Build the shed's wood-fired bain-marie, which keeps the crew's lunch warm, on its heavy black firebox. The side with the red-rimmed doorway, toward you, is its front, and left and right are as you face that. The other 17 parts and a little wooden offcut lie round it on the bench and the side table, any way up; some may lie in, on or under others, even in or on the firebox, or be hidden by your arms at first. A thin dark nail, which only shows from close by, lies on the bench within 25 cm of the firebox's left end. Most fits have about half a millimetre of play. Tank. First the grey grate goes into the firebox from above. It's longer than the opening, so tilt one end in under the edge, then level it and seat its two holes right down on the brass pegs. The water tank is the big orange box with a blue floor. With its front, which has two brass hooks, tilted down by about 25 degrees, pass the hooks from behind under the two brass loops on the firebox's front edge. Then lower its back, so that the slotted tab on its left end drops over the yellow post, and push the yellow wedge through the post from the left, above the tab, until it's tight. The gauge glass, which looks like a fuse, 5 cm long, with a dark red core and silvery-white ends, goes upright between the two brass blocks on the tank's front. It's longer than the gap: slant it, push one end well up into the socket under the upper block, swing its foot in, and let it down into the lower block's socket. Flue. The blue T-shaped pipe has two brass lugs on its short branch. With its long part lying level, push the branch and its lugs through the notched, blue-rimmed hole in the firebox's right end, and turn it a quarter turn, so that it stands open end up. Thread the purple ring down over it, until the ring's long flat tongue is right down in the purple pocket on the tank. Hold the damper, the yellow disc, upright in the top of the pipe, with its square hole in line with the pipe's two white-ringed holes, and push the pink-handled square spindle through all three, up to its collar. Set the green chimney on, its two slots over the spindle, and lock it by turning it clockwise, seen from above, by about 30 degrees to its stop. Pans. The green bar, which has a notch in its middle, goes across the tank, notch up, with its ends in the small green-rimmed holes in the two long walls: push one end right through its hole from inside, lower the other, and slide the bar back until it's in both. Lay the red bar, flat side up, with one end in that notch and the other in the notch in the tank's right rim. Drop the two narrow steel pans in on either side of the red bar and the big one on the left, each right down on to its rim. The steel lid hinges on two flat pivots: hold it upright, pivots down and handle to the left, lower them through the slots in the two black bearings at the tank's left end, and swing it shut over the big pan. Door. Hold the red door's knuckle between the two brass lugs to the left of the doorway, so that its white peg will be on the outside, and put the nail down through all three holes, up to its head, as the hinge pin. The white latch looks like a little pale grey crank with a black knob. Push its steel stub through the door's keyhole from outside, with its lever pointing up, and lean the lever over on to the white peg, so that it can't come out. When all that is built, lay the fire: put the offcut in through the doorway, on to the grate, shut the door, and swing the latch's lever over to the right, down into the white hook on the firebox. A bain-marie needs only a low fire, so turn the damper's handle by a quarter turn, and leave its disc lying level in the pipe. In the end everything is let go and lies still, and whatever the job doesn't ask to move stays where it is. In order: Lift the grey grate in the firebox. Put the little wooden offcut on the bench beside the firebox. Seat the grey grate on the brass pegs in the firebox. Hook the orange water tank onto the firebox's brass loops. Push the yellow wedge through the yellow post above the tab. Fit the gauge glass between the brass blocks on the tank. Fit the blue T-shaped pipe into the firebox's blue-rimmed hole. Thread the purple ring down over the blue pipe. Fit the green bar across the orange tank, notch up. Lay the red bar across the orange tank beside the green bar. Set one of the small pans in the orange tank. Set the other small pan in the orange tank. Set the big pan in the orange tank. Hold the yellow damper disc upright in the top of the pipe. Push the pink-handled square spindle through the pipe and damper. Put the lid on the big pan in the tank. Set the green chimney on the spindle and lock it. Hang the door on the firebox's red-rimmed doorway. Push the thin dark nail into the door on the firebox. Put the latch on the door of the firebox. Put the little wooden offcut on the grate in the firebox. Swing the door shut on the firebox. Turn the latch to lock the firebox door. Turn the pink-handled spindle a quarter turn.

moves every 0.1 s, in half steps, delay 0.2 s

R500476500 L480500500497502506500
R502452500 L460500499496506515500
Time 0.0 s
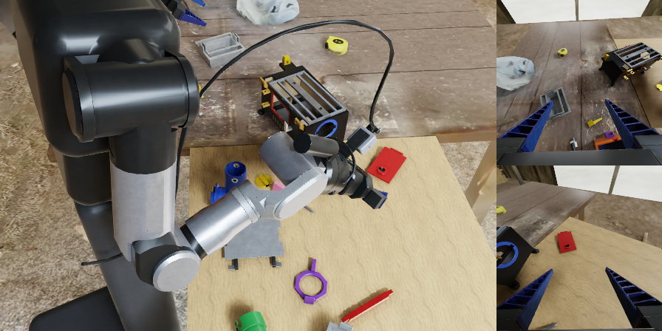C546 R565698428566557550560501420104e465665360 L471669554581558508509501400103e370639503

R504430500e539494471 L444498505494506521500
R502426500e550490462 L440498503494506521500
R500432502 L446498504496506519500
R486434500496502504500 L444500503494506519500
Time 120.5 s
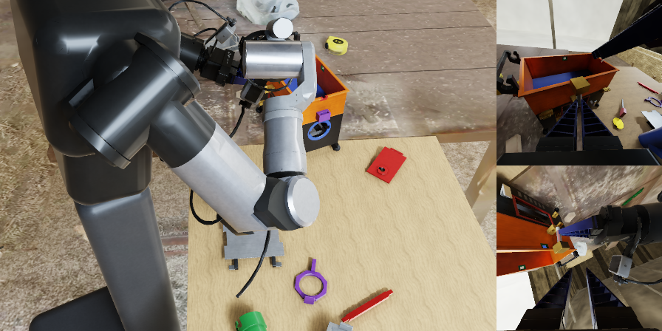C546 R506660491489557581409461516029e509650371 L509681492595528486490485402009e383635519

L502498502502500496492
L502498502502500496492
L502496502502500496492
L502496502
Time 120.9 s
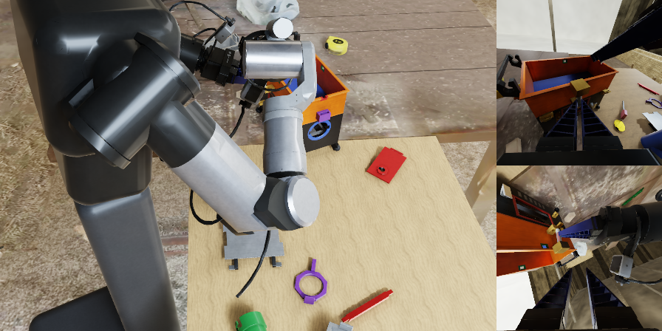C546 R506660491489557581409461516029e509650371 L510680493596525486489486402009e382637517

hold
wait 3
L502498502503500494492
L502500502507500487492
L502500502505498487492
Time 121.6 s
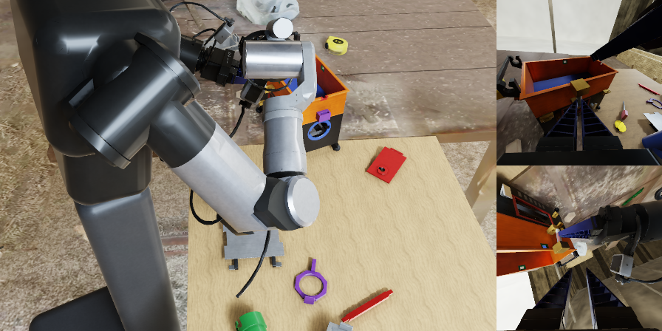C546 R506660491489557581409461516029e509650371 L510680493596524486489487401009e381638516

L502500504505498487492
L502500502505500487492
L502500502505500487492
L502500504505500487492
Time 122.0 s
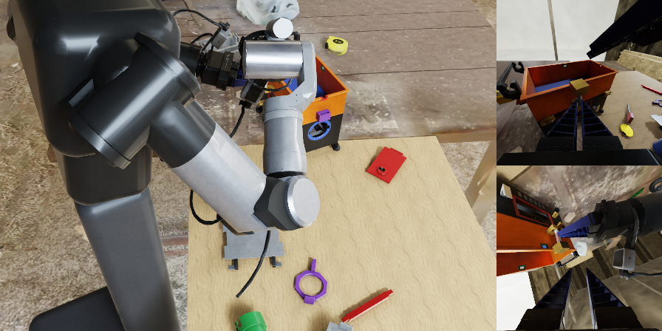C546 R506660491489557581409461516029e509650371 L510680493598514487488493401009e378647502

L502500504502498486492
L502498502504498485492
L502498502505500487492
L502498502501500494492
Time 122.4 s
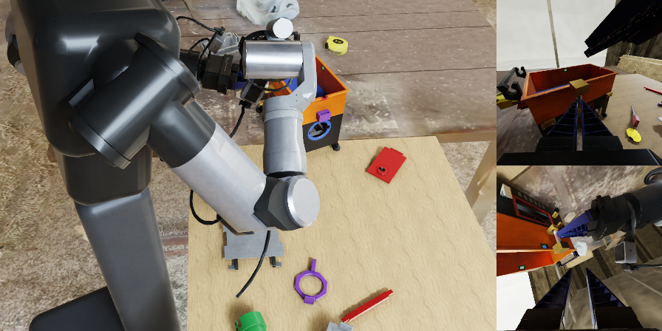C546 R506660491489557581409461516029e509650371 L511680493599505488488498401009e379654490

hold
hold
hold
L500500500
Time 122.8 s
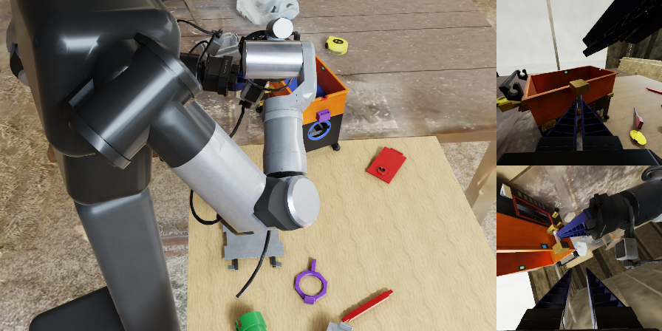C546 R506660491489557581409461516029e509650371 L511680493599501488488500401009e380656485

L500500498
L500502500
L502502500
L502504500
L500506500
L500506502
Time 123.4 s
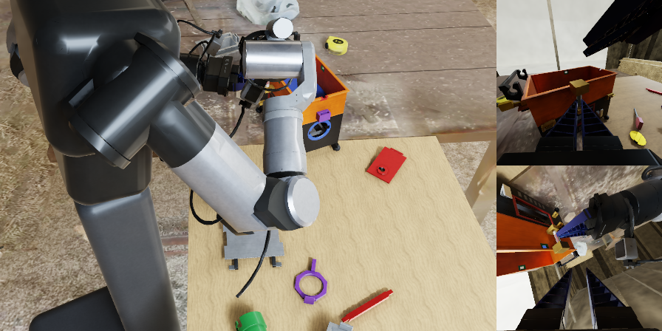C546 R506660491489557581409461516029e509650371 L511680493599501488488500401009e380656484

L500506502
L500508500
L500508500
L500506500
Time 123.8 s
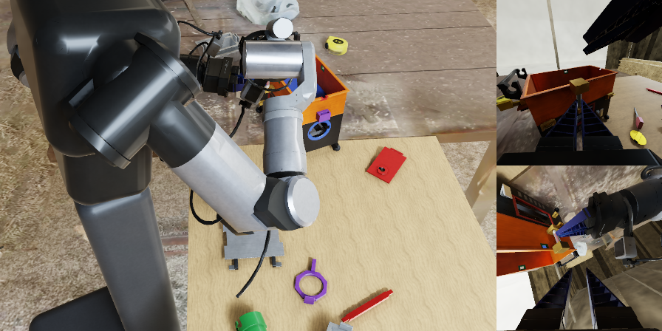C546 R506660491489557581409461516029e509650371 L511681493599501488488500401009e381657484

hold
hold
hold
L500502500500500500520
